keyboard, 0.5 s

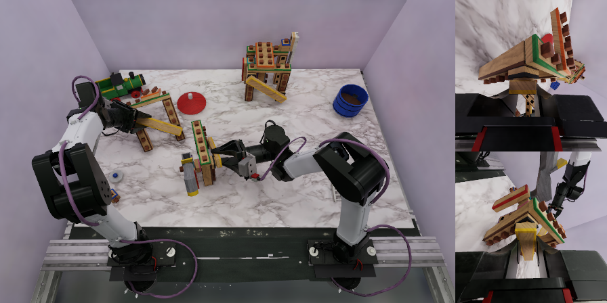R -33 722 375, -98 3 -20, -15 -80 59, 31. L -283 723 519, 30 73 61, 36 -68 63, 31. Camera 848, 0 88 48, 100 0 0

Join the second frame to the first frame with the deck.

R> x11 L> a21 f4 s33 i16 e9 j3 x31
